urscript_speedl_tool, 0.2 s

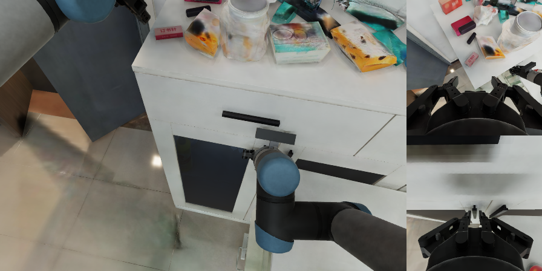R 180 673 374, 14 79 59, 98 0 -22, 22. L -148 305 507, 31 88 35, 74 0 -67, 85. Camera 1044, 0 84 55, 100 0 0

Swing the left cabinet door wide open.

speedl(in_tool([0.002, 0.000, 0.011, -0.01, 0.01, 0.01]), a=5) # right
rq_move(189) # right
speedl(in_tool([0.000, 0.000, 0.000, 0.00, 0.00, 0.00]), a=5) # left
rq_move(0) # left
